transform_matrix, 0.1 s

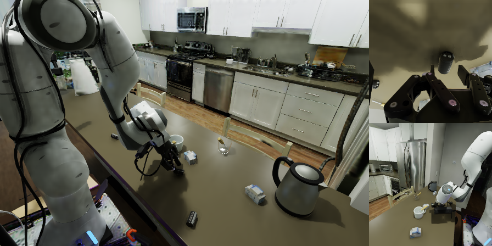R 408 -40 39, 26 -42 -87, 85 52 0, 50. Camera -17 -497 628, 62 61 -49, 71 -71 2
matrix: -0.453 0.851 0.264 0.408 0.738 0.524 -0.424 -0.040 -0.499 0.003 -0.866 0.039; gripper: 0.050

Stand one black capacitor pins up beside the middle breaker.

matrix: -0.452 0.852 0.263 0.408 0.741 0.523 -0.422 -0.039 -0.497 0.004 -0.868 0.038
